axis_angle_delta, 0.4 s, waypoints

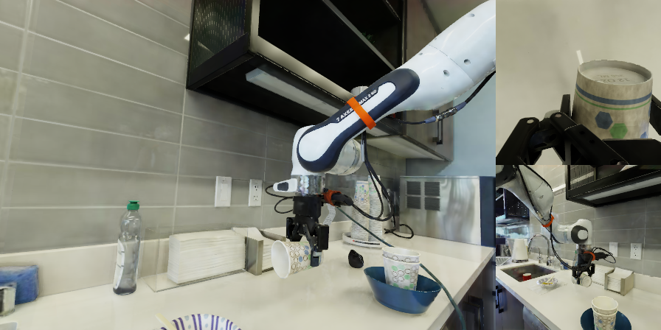R 616 -8 107, -1 0 -100, -96 27 1, 69. Camera 235 532 289, 76 -65 8, -65 -75 7

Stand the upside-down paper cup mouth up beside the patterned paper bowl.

position: -1.6 10.8 -1.6; rotation: 0.95 -0.31 -0.07 31.8; gripper: 6.9
